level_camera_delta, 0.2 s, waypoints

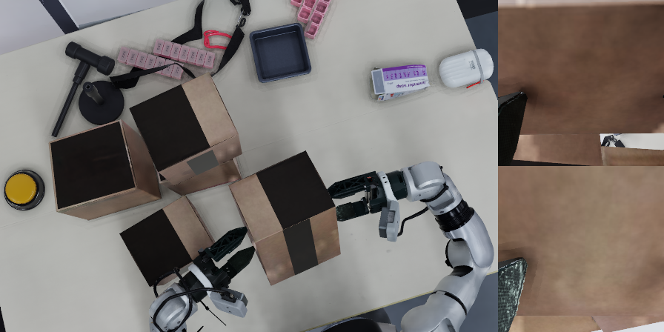R 138 1260 117, -96 5 -28, -15 -93 34, 82. L -6 1255 54, 75 11 65, 15 93 -33, 82. Camera 1547, 0 99 15, 100 0 0

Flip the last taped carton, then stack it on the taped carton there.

R452462499514505504500 L463460501512487509500
